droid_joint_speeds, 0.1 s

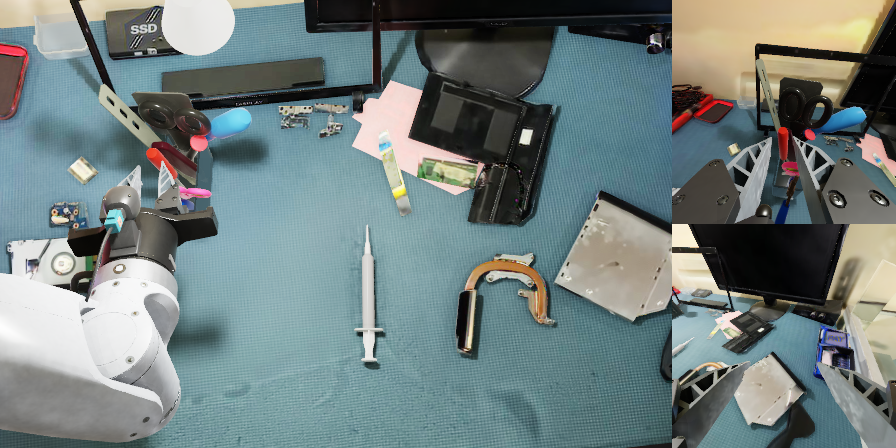R joints -15 22 -21 -111 71 0 19, 350 -400 155, 74 32 -59, 38 -93 -2, 78. L joints 161 49 -114 -135 -104 -51 72, 403 191 154, 85 11 -51, 17 -98 8, 24. Camera 152 -7 958, 25 1 -97, 2 -100 0

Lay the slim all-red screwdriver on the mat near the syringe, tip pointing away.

[0.00, 0.00, 0.00, 0.00, 0.00, 0.00, 0.00, 0.00, 0.24, -0.20, -0.25, 0.20, 0.04, 0.23, -0.10, 0.70]
